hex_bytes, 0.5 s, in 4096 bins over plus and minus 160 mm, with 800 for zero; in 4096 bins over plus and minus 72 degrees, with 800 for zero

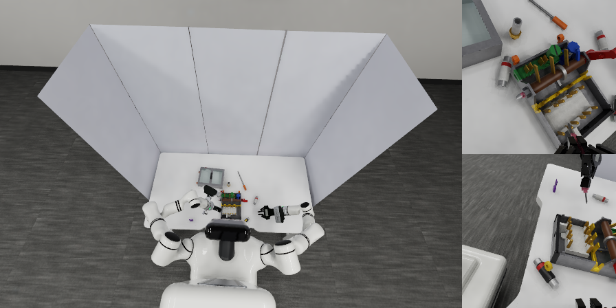R 214 1413 355, -74 66 10, -12 -27 96, 12. L -60 1374 370, 37 92 11, 82 -27 -50, 5. Camera 1504, 1 87 50, 100 -1 0

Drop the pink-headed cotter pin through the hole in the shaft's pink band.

7F28047F57FE7FB802D2DA186968419F670D535FFF
